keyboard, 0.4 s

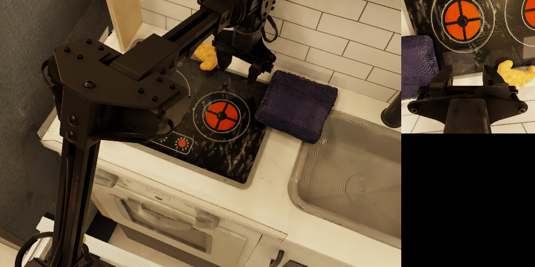R 61 516 377, 0 100 -2, -85 1 52, 42. Camera 565, 0 89 45, 100 0 0

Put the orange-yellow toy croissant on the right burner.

> a20 f5 w8 e3 x1
